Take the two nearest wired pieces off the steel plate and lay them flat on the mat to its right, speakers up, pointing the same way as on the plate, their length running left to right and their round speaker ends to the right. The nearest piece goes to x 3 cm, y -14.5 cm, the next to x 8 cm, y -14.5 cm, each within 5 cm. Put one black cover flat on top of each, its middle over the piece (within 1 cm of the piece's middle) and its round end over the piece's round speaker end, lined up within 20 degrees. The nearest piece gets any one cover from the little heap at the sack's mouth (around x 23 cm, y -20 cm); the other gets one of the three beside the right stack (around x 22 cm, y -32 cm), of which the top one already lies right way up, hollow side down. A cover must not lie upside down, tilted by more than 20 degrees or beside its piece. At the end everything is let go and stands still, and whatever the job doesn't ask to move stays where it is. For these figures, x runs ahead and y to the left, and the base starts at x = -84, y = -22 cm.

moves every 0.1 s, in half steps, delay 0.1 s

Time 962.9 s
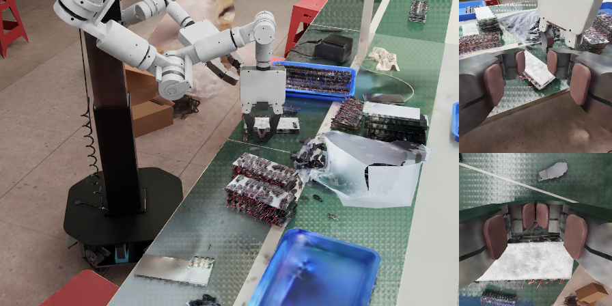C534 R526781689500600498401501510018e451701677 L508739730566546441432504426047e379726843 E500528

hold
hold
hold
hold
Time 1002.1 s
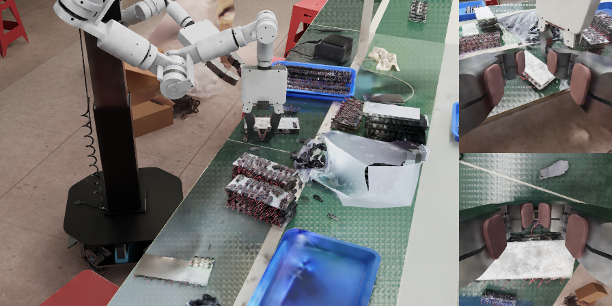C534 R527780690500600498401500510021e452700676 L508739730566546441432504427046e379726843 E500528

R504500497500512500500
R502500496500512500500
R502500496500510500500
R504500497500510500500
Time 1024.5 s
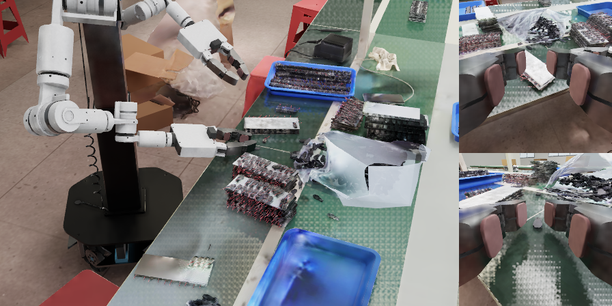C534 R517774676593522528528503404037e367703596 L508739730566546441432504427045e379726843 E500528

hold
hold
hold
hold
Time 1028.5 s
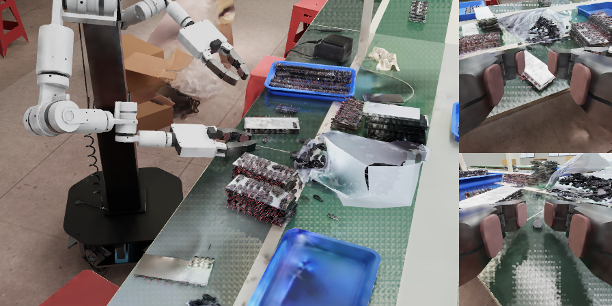C534 R517774676593522528528503404037e367703596 L508739730566546441432504427047e379726843 E500528

hold
hold
hold
hold
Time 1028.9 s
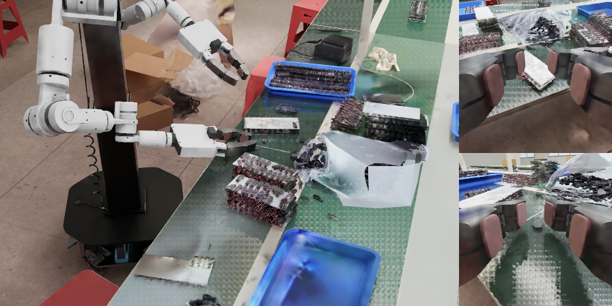C534 R517774676593522528528503404037e367703596 L508739730566546441432504427047e379726843 E500528

hold
hold
hold
hold
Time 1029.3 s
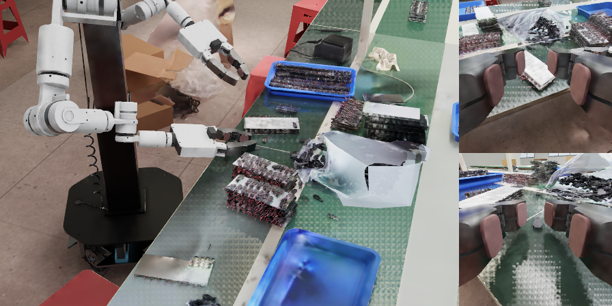C534 R517774676593522528528503404037e367703596 L508739730566546441432504427046e379726843 E500528

hold
hold
hold
hold
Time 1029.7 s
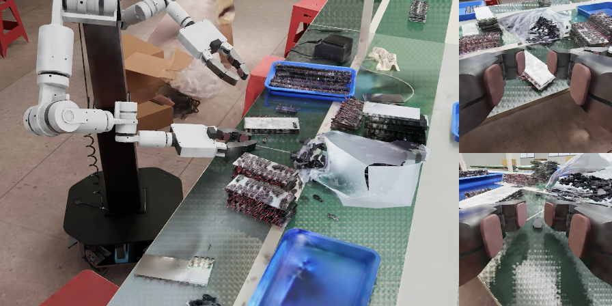C534 R517774676593522528528503404037e367703596 L508739730566546441432504427047e379726843 E500528

hold
hold
hold
hold
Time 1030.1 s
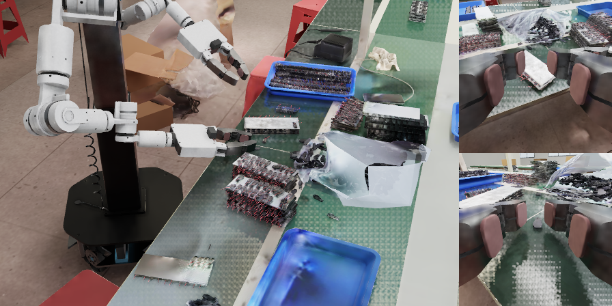C534 R517774676593522528528503404037e367703596 L508739730566546441432504427046e379726843 E500528

hold
hold
hold
hold
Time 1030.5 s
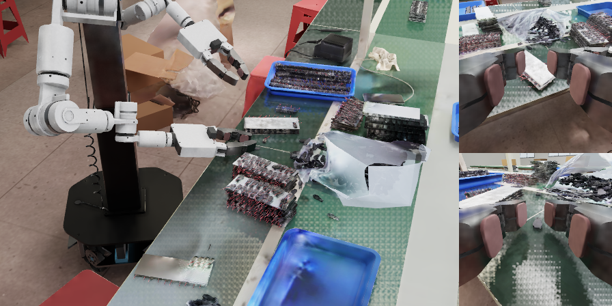C534 R517774676593522528528503404037e367703596 L508739730566546441432504427046e379726843 E500528

hold
hold
hold
hold
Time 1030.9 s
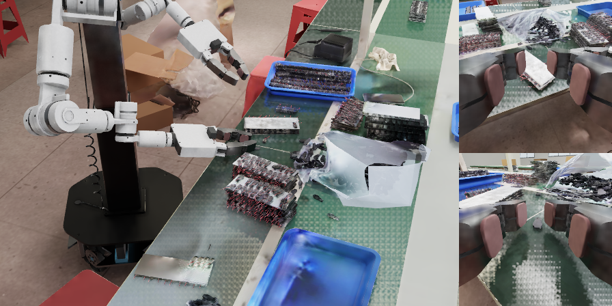C534 R517774676593522528528503404037e367703596 L508739730566546441432504427046e379726843 E500528

hold
hold
hold
hold
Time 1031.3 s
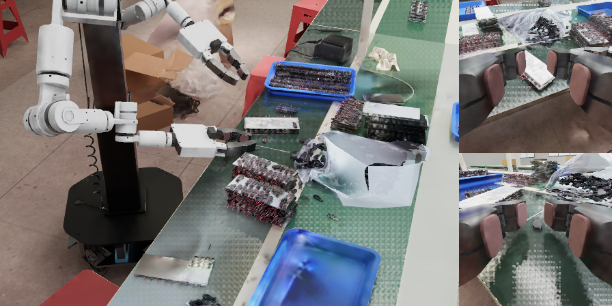C534 R517774676593522528528503404037e367703596 L508739730566546441432504427045e379726843 E500528

hold
hold
hold
hold
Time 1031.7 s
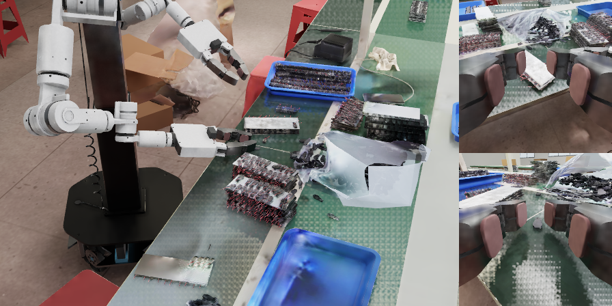C534 R517774676593522528528503404037e367703596 L508739730566546441432504427045e379726843 E500528

hold
hold
hold
hold
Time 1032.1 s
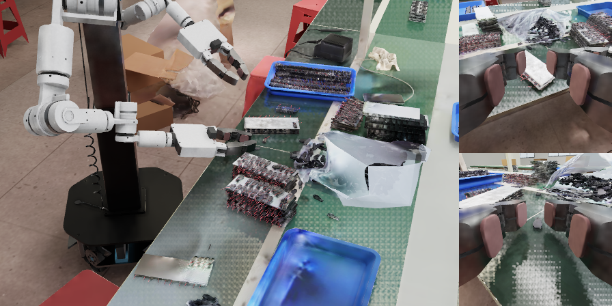C534 R517774676593522528528503404037e367703596 L508739730566546441432504427045e379726843 E500528

hold
hold
hold
hold
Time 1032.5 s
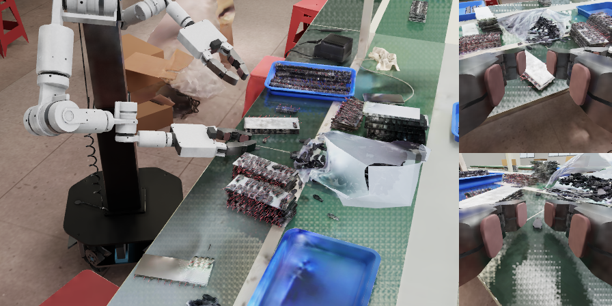C534 R517774676593522528528503404037e367703596 L508739730566546441432504427044e379726843 E500528

hold
hold
hold
hold
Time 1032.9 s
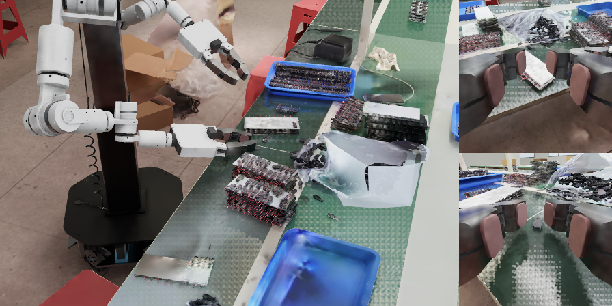C534 R517774676593522528528503404037e367703596 L508739730566546441432504427046e379726843 E500528

hold
hold
hold
hold
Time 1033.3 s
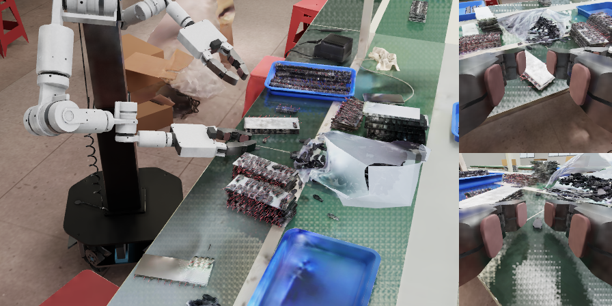C534 R517774676593522528528503404037e367703596 L508739730566546441432504427046e379726843 E500528

hold
hold
hold
hold
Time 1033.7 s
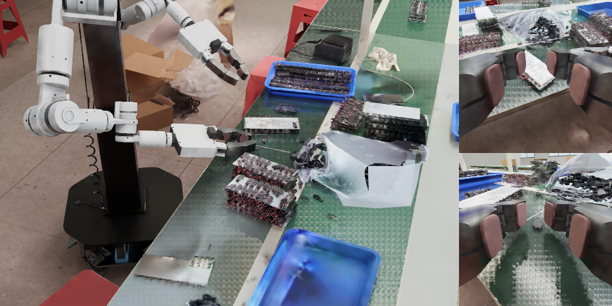C534 R517774676593522528528503404037e367703596 L508739730566546441432504427046e379726843 E500528

hold
hold
hold
hold
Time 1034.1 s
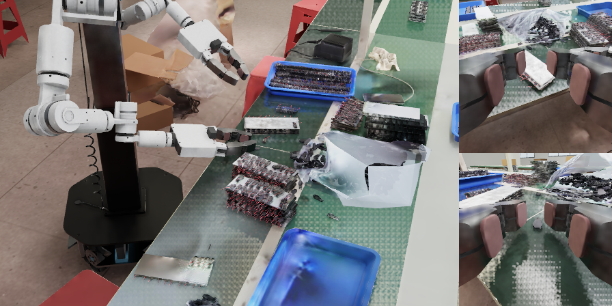C534 R517774676593522528528503404037e367703596 L508739730566546441432504427047e379726843 E500528

hold
hold
hold
hold
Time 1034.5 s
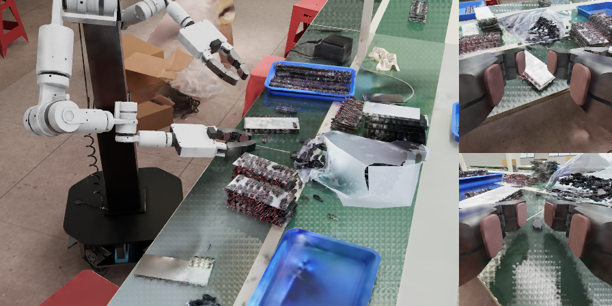C534 R517774676593522528528503404037e367703596 L508739730566546441432504427047e379726843 E500528

hold
hold
hold
hold
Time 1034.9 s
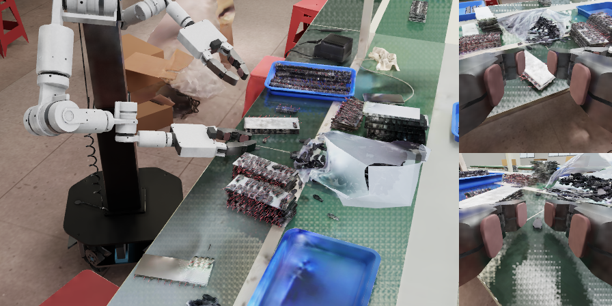C534 R517774676593522528528503404037e367703596 L508739730566546441432504427047e379726843 E500528

hold
hold
hold
hold
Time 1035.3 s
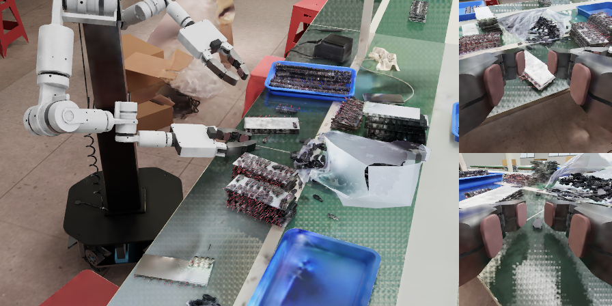C534 R517774676593522528528503404037e367703596 L508739730566546441432504427048e379726843 E500528

hold
hold
hold
hold
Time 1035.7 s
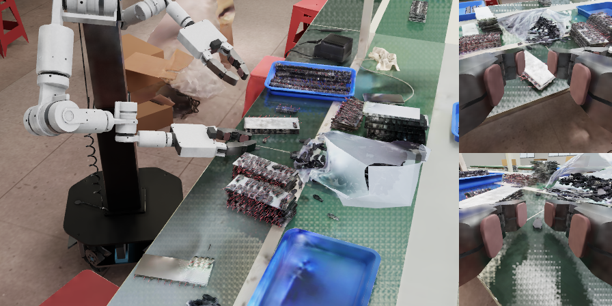C534 R517774676593522528528503404037e367703596 L508739730566546441432504427048e379726843 E500528

hold
hold
hold
hold
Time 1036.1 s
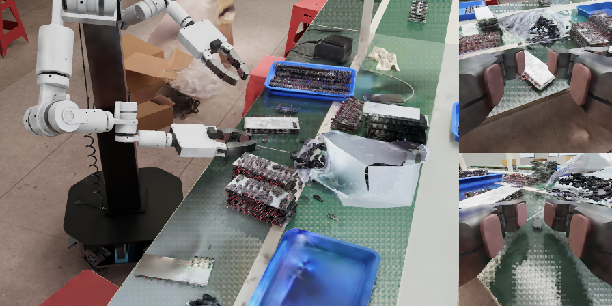C534 R517774676593522528528503404037e367703596 L508739730566546441432504427048e379726843 E500528

hold
hold
hold
hold
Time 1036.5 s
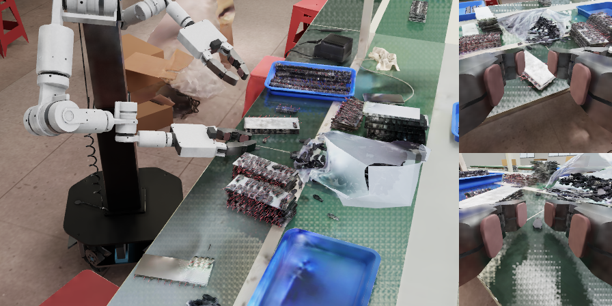C534 R517774676593522528528503404037e367703596 L508739730566546441432504427047e379726843 E500528

hold
hold
hold
hold
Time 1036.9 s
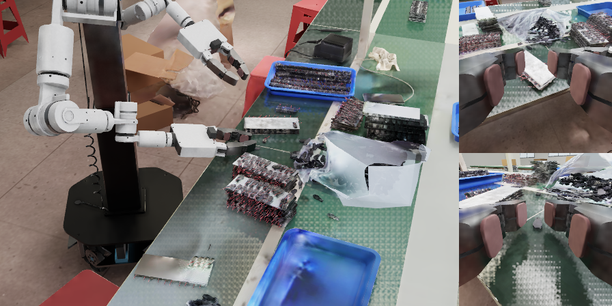C534 R517774676593522528528503404037e367703596 L508739730566546441432504427047e379726843 E500528

hold
hold
hold
hold
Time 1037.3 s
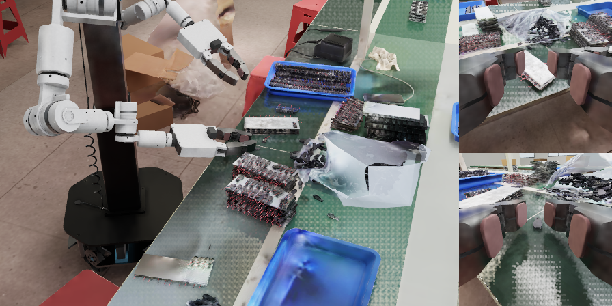C534 R517774676593522528528503404037e367703596 L508739730566546441432504427047e379726843 E500528

hold
hold
hold
hold
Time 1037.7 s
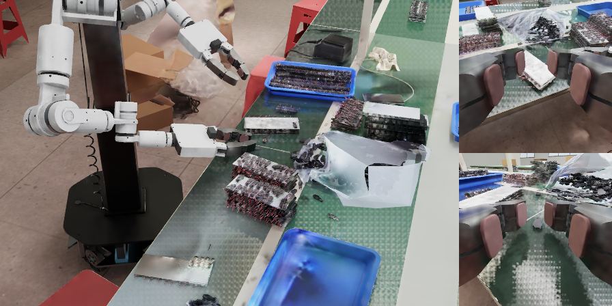C534 R517774676593522528528503404037e367703596 L508739730566546441432504427047e379726843 E500528

hold
hold
hold
hold
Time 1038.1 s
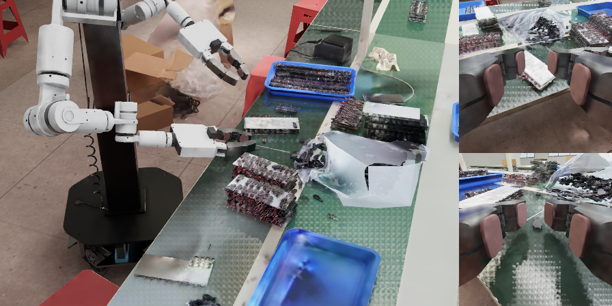C534 R517774676593522528528503404037e367703596 L508739730566546441432504427048e379726843 E500528

hold
hold
hold
hold
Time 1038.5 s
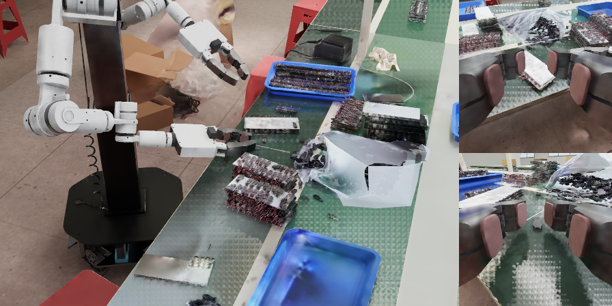C534 R517774676593522528528503404037e367703596 L508739730566546441432504427046e379726843 E500528

hold
hold
hold
hold
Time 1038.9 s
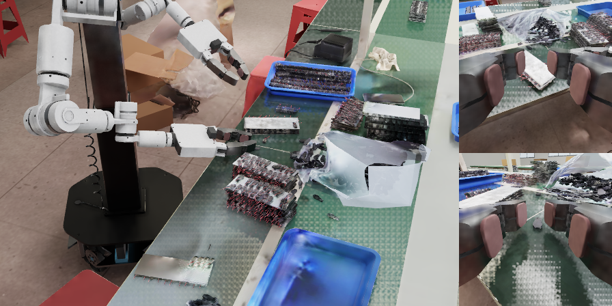C534 R517774676593522528528503404037e367703596 L508739730566546441432504427046e379726843 E500528

hold
hold
hold
hold
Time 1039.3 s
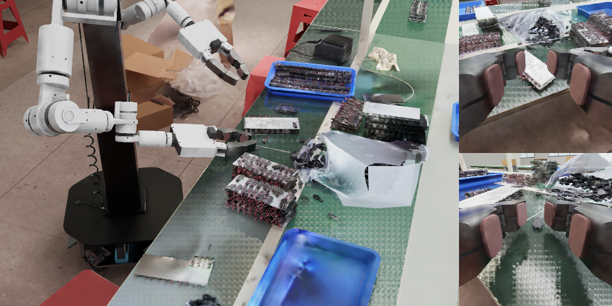C534 R517774676593522528528503404037e367703596 L508739730566546441432504427046e379726843 E500528

hold
hold
hold
hold
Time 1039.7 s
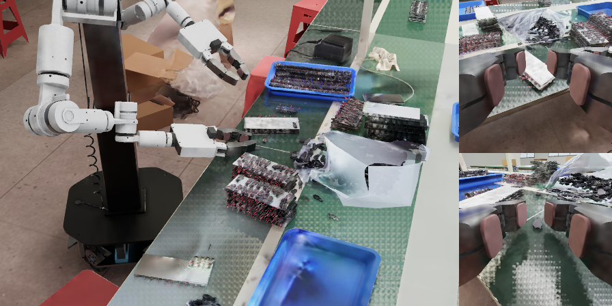C534 R517774676593522528528503404037e367703596 L508739730566546441432504427045e379726843 E500528

hold
hold
hold
hold
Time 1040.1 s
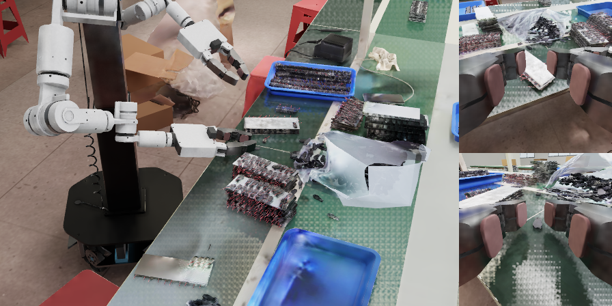C534 R517774676593522528528503404037e367703596 L508739730566546441432504427045e379726843 E500528

hold
hold
hold
hold
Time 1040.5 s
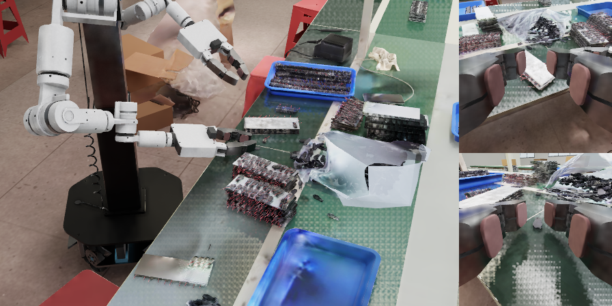C534 R517774676593522528528503404037e367703596 L508739730566546441432504427045e379726843 E500528

hold
hold
hold
hold
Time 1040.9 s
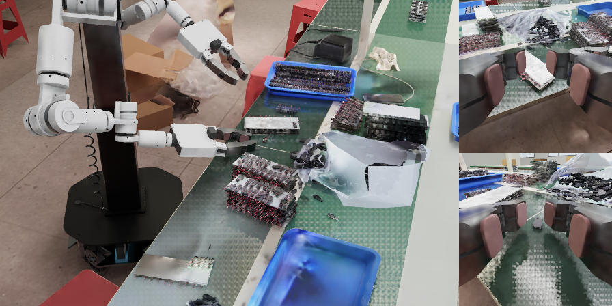C534 R517774676593522528528503404037e367703596 L508739730566546441432504427045e379726843 E500528

hold
hold
hold
hold
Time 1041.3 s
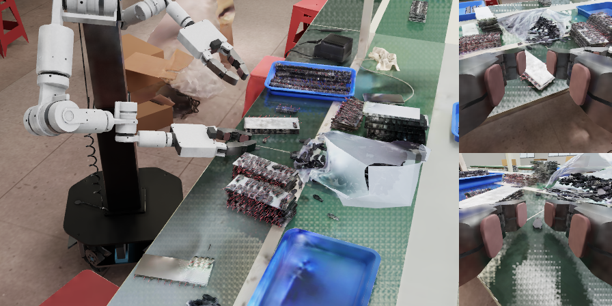C534 R517774676593522528528503404037e367703596 L508739730566546441432504427046e379726843 E500528

hold
hold
hold
hold
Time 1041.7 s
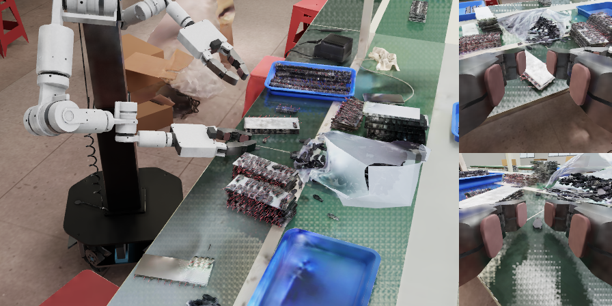C534 R517774676593522528528503404037e367703596 L508739730566546441432504427046e379726843 E500528

hold
hold
hold
hold
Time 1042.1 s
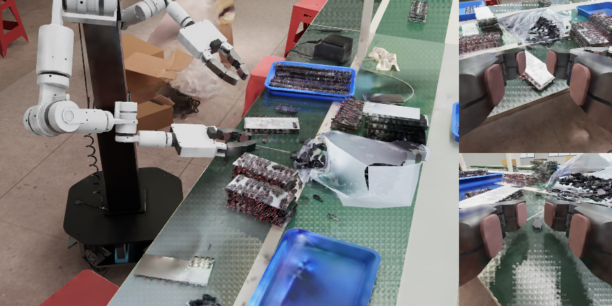C534 R517774676593522528528503404037e367703596 L508739730566546441432504427046e379726843 E500528

hold
hold
hold
hold
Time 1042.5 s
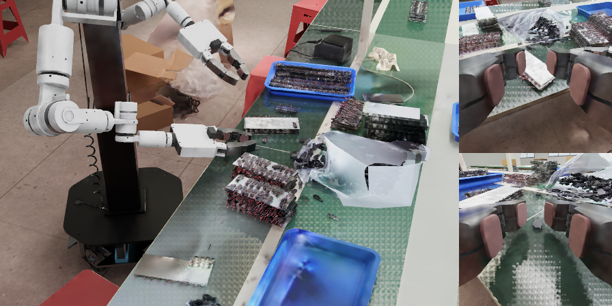C534 R517774676593522528528503404037e367703596 L508739730566546441432504427046e379726843 E500528

hold
hold
hold
hold
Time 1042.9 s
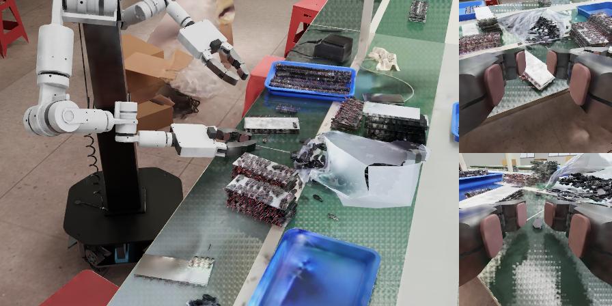C534 R517774676593522528528503404037e367703596 L508739730566546441432504427047e379726843 E500528

hold
hold
hold
hold
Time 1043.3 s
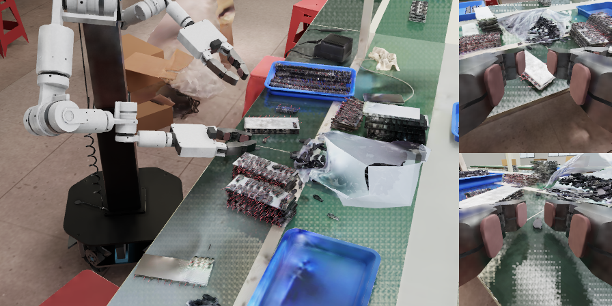C534 R517774676593522528528503404037e367703596 L508739730566546441432504427047e379726843 E500528

hold
hold
hold
hold
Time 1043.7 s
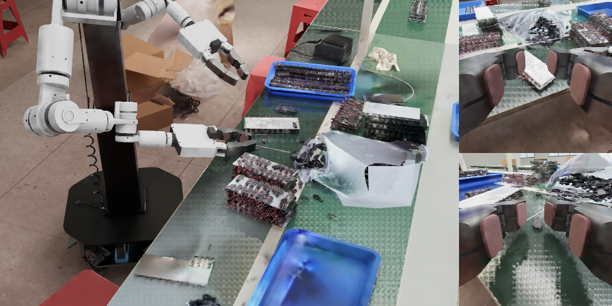C534 R517774676593522528528503404037e367703596 L508739730566546441432504427047e379726843 E500528

hold
hold
hold
hold
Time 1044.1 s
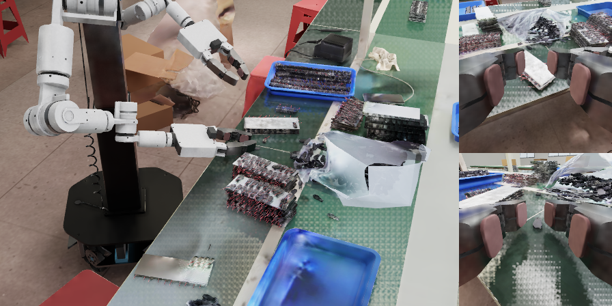C534 R517774676593522528528503404037e367703596 L508739730566546441432504427048e379726843 E500528

hold
hold
hold
hold
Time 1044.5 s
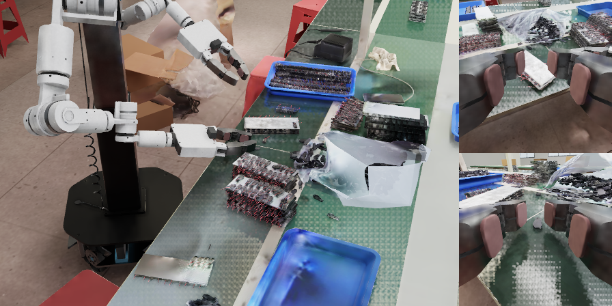C534 R517774676593522528528503404037e367703596 L508739730566546441432504427048e379726843 E500528

hold
hold
hold
hold
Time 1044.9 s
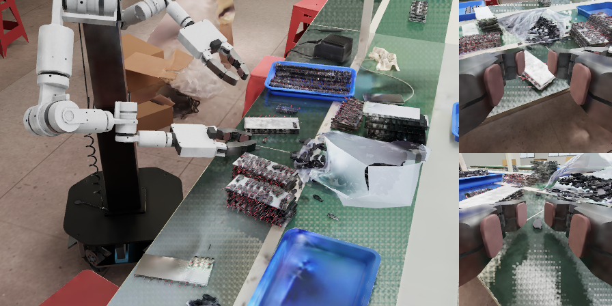C534 R517774676593522528528503404037e367703596 L508739730566546441432504427048e379726843 E500528

hold
R500502500
R502504498
R502504496
